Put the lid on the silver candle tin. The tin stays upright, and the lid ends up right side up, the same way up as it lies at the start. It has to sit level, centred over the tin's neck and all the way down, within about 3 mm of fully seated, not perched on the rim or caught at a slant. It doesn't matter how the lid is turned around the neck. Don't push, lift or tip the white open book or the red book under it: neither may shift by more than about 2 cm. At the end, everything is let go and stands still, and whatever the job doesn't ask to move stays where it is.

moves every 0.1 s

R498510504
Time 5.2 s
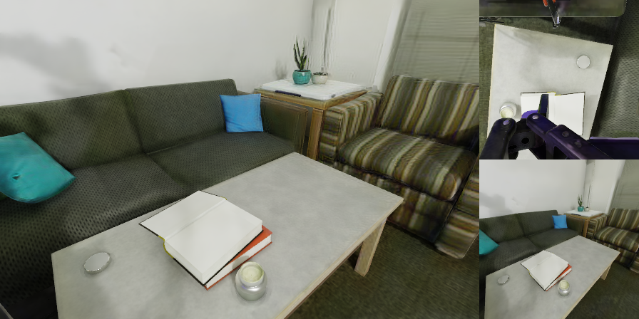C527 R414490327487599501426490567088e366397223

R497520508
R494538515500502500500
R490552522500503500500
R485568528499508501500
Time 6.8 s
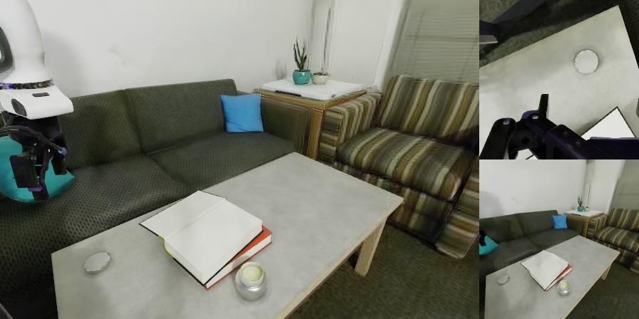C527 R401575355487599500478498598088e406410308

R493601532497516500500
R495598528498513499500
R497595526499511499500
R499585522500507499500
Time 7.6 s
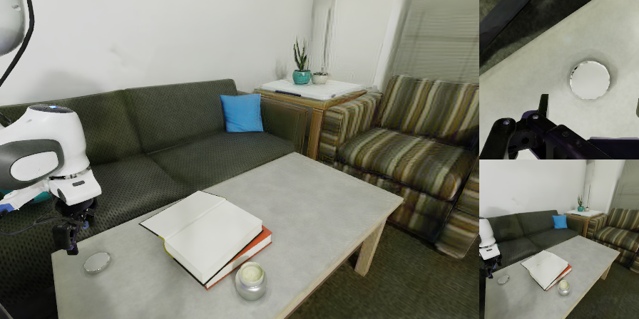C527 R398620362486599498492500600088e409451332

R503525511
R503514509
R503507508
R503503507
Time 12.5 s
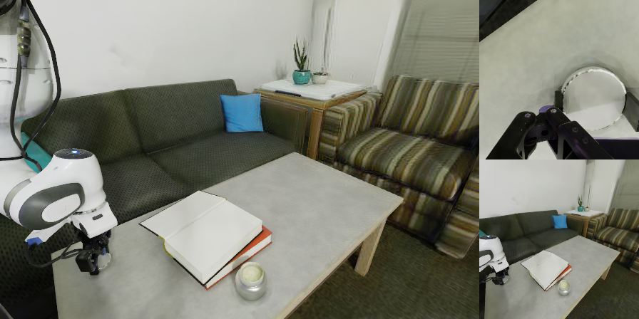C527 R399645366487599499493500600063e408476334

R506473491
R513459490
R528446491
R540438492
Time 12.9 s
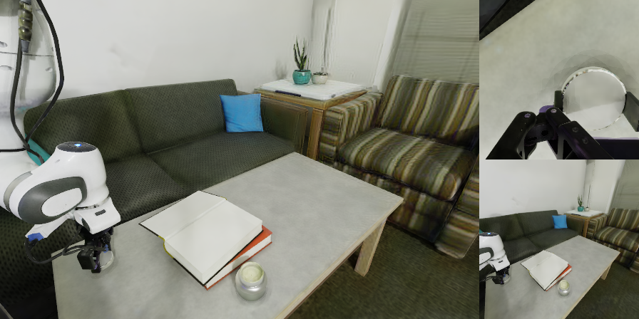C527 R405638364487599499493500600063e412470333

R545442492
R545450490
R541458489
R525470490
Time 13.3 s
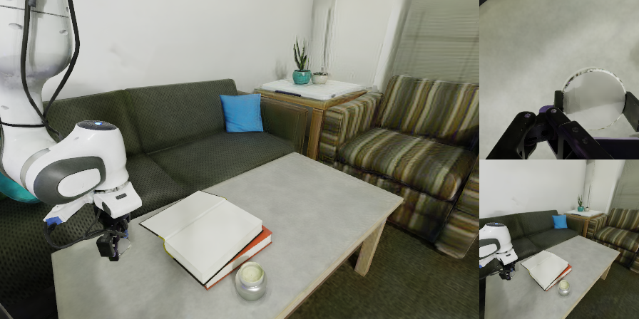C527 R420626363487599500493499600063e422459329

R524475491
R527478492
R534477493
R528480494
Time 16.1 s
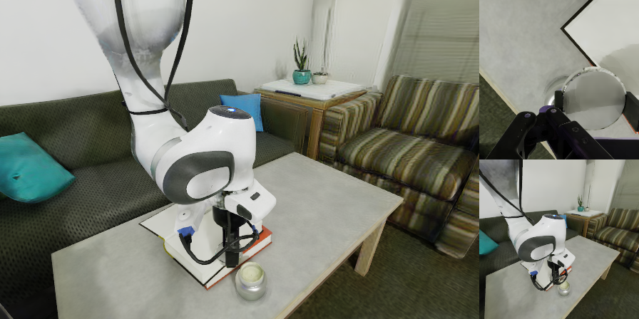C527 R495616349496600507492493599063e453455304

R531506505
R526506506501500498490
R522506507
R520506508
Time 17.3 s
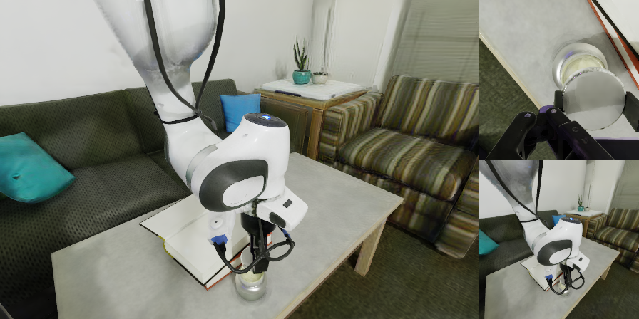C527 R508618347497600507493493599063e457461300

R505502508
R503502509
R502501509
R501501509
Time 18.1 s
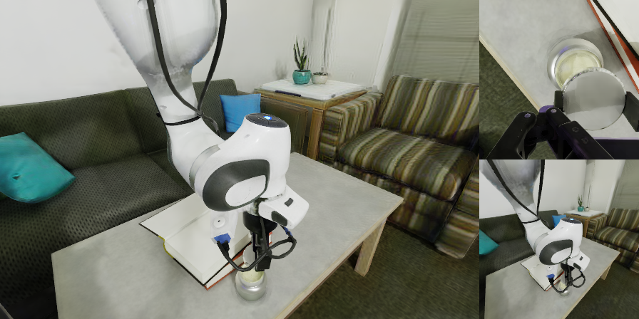C527 R509619349498600508492492599063e457463300

hold
hold
R500499498
R500499498
R500499498
R500499498
R500499498
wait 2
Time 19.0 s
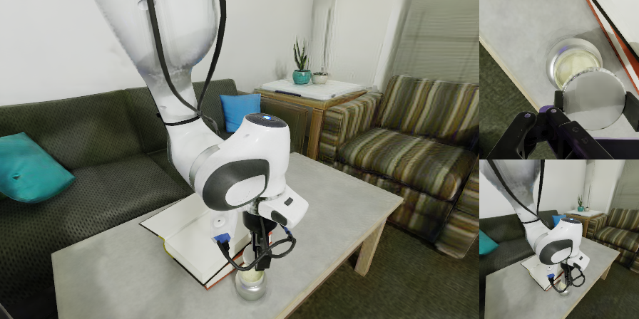C527 R509619349498600508492492599063e457463300

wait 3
R495501497
R490503493
R489507492
R489510492
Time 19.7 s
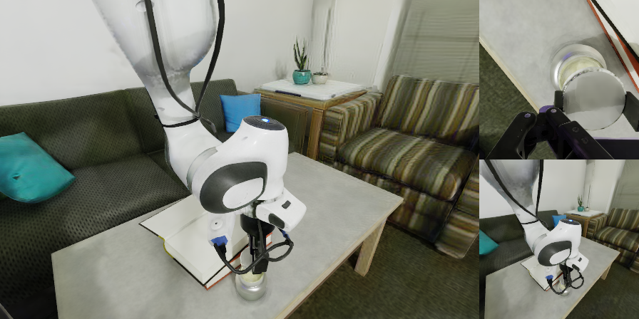C527 R507620347497600507492493599063e457463300

R493511495
R497512498
R499516500502500498490
R501519501502500498490
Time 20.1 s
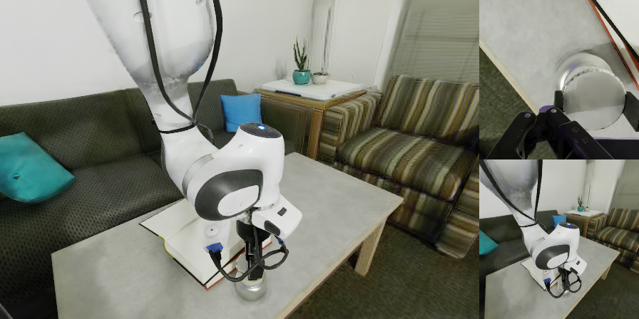C527 R505622346496600506492494599063e457464300

R503519503502500497490
R505518504502500497490
R507516505502500497490
R507513506502500497490
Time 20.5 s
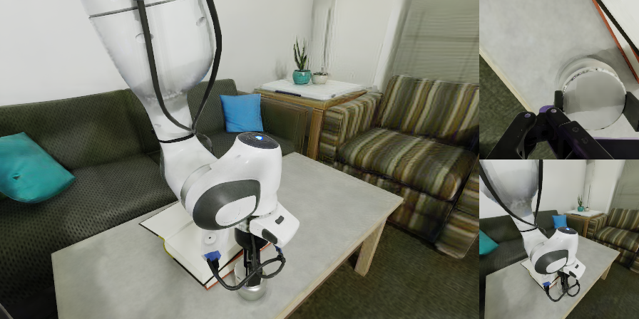C527 R504626345496600506492494600063e457467300

R508511507502500497490
R508510507502500497490
R508509508502500497490
R508509508502499497490
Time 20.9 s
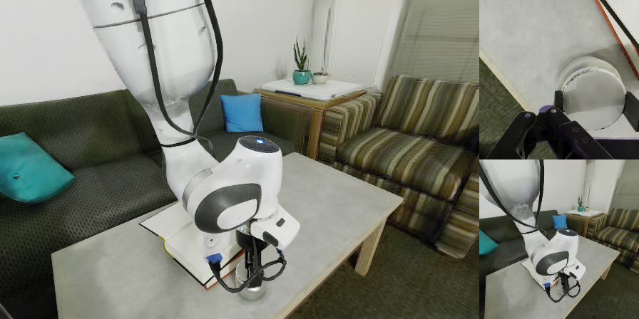C527 R505628346496600507493493599063e457470300

R508509508502499498490
R507509508
R507509507
R506509507
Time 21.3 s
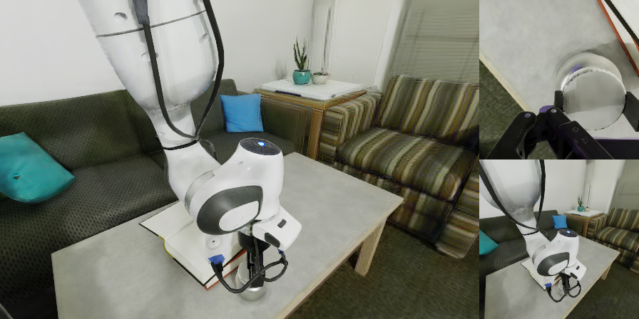C527 R506629346497600507493493599063e457471300

R506509507500499500490
R506509507499499501490
R506509506497499503490
R505509506496499505490
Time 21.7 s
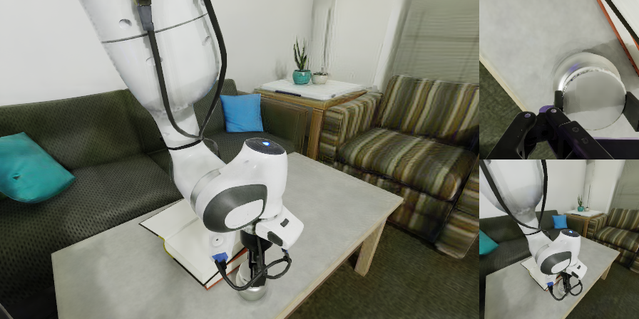C527 R507630347494600505492495600063e457473301

R504508504496500505490
R503508503495500505490
R500509501496500504490
R498509500497500503490
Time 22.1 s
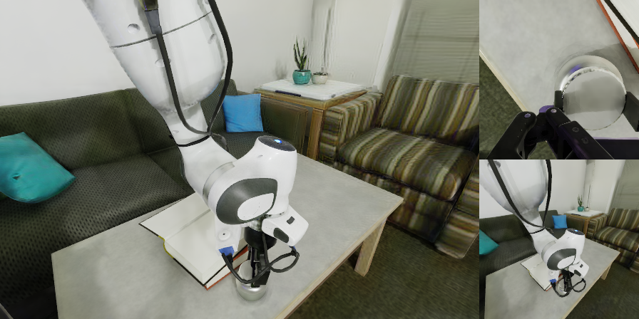C527 R507630347488599500492499600063e456475301

R499509501
R500508501
R501506501
R501506501
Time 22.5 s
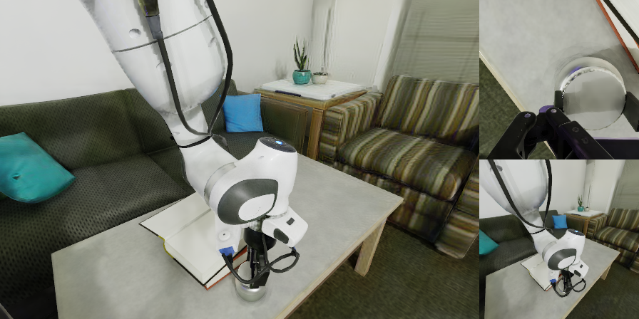C527 R506631347487599499492500600063e456476301

R501505502
R501505502
R501504502
R502503502
R501502501
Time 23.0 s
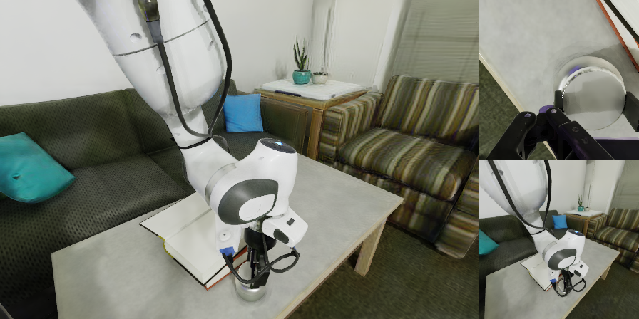C527 R506632347487599499492500600063e456477302

R501502500
R500502499
R500502499
R500502499
R500502499
R500502499
R500502499
R500502499
R500502499
R500502499500500500516
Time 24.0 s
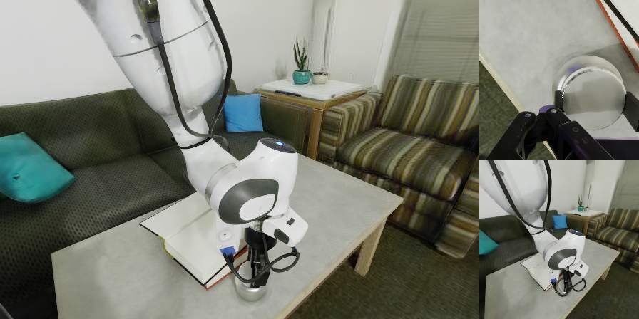C527 R506632347487599499492500600063e455478302

R500502499500500500516
R500502499500500500516
R500501500500500500509
R501497502
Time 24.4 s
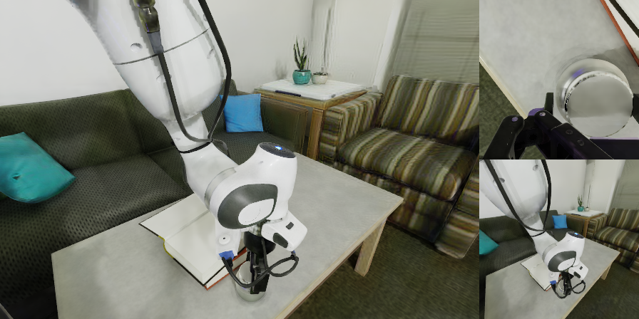C527 R506634346487599499492500600079e455479301

R502494503
R502494503
R500495502
R498496501
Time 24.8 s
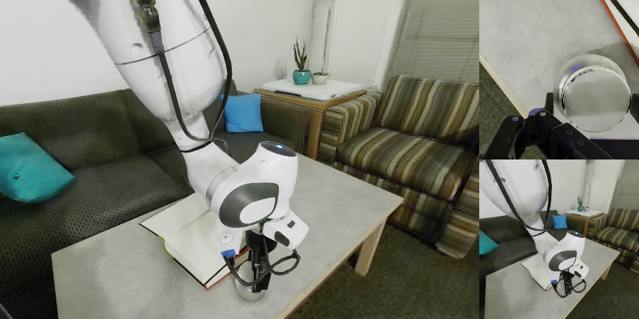C527 R507634347488599499492500600078e455479302

R498496500
R498496500
R498491499
R498487499
R497477498
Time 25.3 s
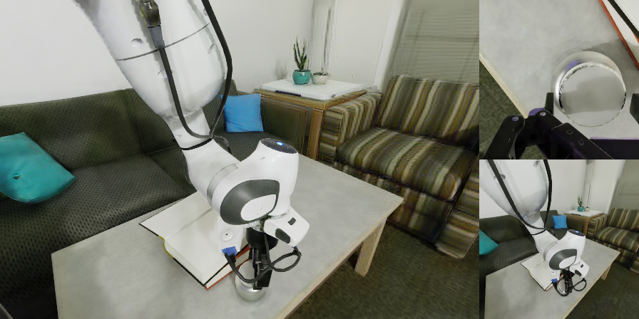C527 R508632348488599500492500600078e455477302

R495469497
R494458496500500501506
R493450495499500501506
R492449493499500501509
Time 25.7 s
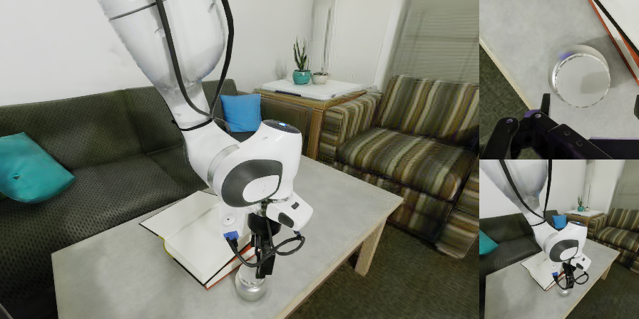C527 R509622349489599500492499600085e456469302

R490451492
R489465490
R489479490
R490491490
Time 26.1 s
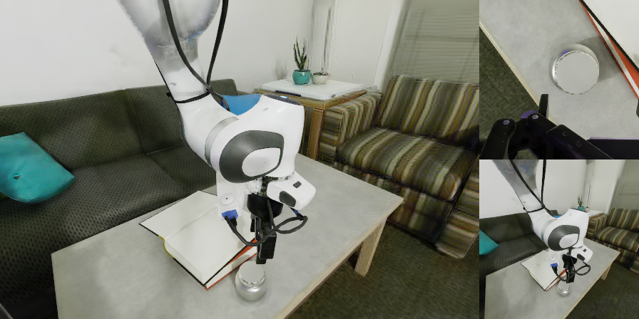C527 R508612349489599500492499600088e455459302

R491497491
R493500492
R495499494
R498498496
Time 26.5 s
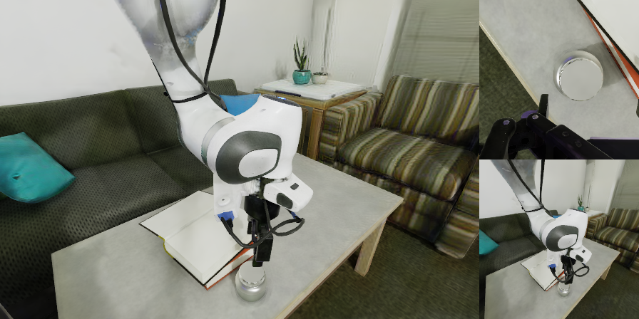C527 R506612347488599499492500600088e455458302

R500497498
R500497499
hold
hold
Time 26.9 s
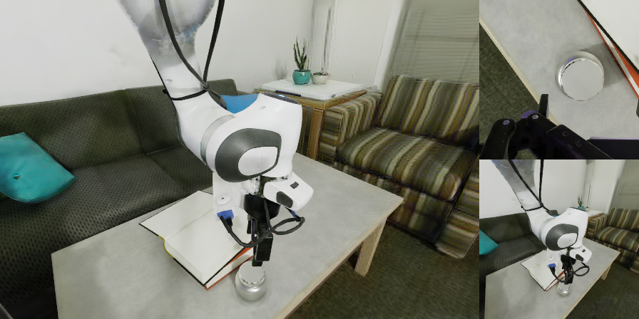C527 R506611347488599499492500600088e455456302

hold
hold
hold
R501501501
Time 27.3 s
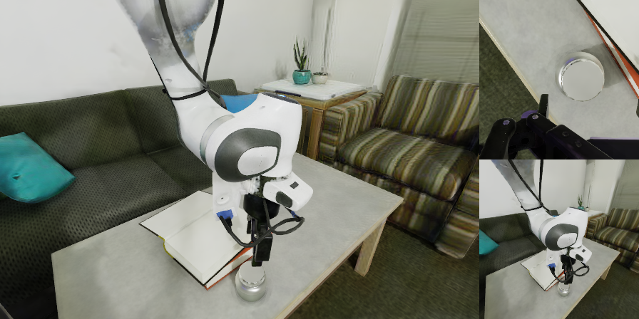C527 R506611347488599499492500600088e455456302

R501501501
R501501501
R501501501
R501501501
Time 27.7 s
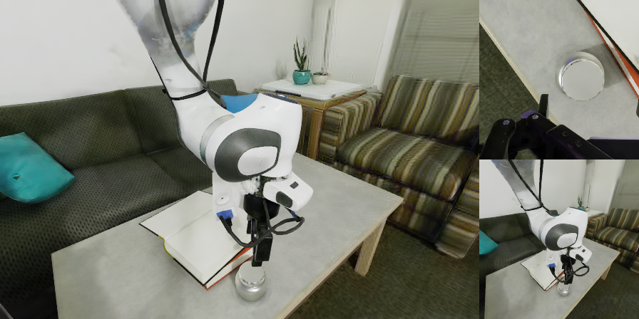C527 R506611347488599499492500600088e455456302

R501501501
R501501501
R501501501
R501501501
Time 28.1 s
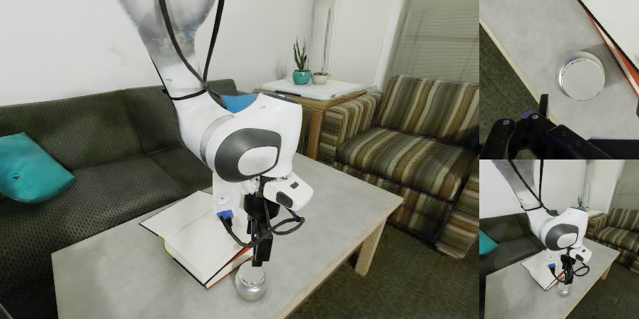C527 R506611347488599499492500600088e455456302

done
